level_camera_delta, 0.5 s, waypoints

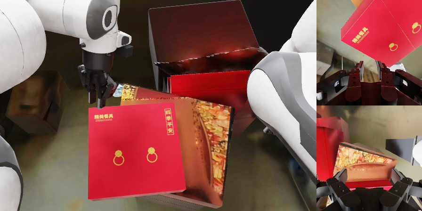R 248 550 255, 0 100 -2, 6 -2 -100, 85. L -171 632 330, -16 85 -50, 79 -20 -59, 27. Camera 849, 0 90 44, 100 0 0

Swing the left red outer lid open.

L538543558474459524478
